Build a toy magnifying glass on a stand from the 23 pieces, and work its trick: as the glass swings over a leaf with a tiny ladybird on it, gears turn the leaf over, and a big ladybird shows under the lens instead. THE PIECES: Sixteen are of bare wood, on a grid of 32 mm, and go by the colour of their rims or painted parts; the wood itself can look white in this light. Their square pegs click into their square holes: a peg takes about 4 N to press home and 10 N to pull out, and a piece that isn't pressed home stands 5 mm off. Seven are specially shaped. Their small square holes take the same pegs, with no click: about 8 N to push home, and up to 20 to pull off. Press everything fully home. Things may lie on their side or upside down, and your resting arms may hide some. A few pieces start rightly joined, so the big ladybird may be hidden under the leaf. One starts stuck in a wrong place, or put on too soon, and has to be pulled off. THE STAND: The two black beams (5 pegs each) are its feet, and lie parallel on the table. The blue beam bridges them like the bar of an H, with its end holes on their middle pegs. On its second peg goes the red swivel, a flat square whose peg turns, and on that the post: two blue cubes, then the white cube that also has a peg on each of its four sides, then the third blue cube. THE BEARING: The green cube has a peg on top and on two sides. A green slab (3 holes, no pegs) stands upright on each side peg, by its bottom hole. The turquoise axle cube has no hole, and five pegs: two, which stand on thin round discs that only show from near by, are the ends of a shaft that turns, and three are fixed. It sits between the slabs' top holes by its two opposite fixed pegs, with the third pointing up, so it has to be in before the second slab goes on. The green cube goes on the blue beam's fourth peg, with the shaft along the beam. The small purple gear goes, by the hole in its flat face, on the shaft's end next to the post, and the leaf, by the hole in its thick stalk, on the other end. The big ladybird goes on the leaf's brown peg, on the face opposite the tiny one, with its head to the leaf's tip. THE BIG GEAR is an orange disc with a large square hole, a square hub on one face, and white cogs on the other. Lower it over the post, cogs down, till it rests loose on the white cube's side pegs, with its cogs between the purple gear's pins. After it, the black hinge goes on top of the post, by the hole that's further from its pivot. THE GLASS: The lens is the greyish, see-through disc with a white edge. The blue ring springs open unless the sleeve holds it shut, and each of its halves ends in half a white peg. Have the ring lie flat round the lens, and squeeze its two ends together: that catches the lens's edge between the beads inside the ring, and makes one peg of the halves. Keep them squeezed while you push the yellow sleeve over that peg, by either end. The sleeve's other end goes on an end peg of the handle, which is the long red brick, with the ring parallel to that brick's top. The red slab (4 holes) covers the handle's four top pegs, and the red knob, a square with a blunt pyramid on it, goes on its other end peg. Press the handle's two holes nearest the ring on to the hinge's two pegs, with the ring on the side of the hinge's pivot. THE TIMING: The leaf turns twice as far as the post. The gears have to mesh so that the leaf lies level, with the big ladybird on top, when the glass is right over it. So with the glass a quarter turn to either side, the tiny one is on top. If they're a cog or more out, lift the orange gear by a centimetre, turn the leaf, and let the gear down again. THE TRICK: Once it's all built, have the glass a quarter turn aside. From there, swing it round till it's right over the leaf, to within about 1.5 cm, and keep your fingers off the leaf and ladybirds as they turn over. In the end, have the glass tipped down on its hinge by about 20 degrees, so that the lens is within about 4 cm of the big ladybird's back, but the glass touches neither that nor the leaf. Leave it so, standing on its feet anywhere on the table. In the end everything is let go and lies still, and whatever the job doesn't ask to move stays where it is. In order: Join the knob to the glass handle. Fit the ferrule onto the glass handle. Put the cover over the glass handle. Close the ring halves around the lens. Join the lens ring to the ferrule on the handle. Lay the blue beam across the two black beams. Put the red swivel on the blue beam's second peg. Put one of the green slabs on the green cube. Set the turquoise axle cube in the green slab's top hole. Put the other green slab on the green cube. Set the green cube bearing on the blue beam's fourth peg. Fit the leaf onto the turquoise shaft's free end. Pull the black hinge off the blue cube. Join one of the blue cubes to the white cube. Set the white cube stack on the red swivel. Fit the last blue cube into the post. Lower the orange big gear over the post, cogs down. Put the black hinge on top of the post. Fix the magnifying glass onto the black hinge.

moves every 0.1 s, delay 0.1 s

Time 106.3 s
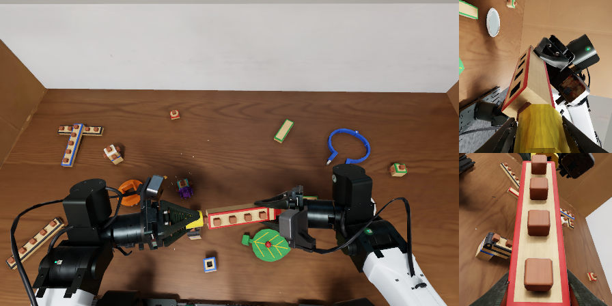C561 R513634286404524512496441581032 L484625280596518521516402512029

L501509498496501500490
L501509498496501500490
L501509498496501500490
L501508498497501500490
L501508497497501500490
L501508497497501500490
L501508497497501500490
L501508498497501500490
L501508498497501500490
L501508497497501500490
L501507497
L501507497
L496507499
L491506501498501499490
